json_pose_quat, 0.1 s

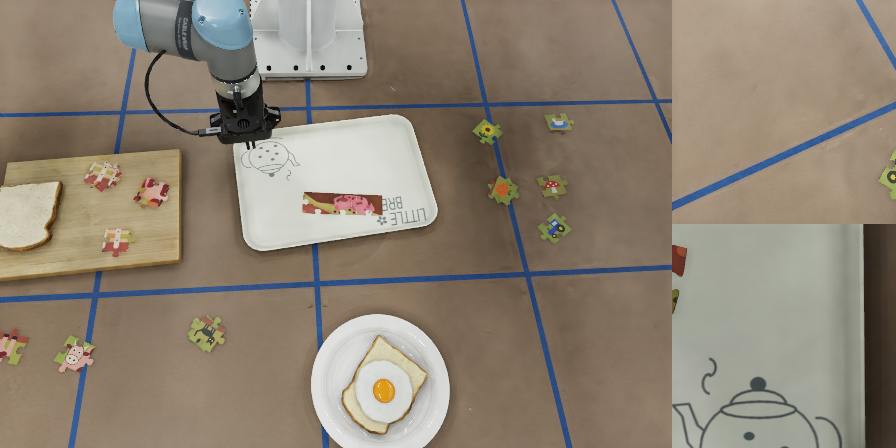R 320 -126 52, 0 0 -100, 11 -99 0, 8. L 536 638 233, 21 -13 -97, -42 -91 3, 54. Camera 852 -40 828, -41 8 -91, 8 100 5
{"right": {"position": [0.320, -0.126, 0.052], "rotation": [0.000, -0.999, -0.053, 0.000], "gripper": 0.008}, "left": {"position": [0.536, 0.638, 0.233], "rotation": [0.043, 0.970, -0.210, 0.116], "gripper": 0.054}}

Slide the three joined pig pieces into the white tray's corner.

{"right": {"position": [0.318, -0.126, 0.039], "gripper": 0.000}, "left": {"gripper": 0.055}}
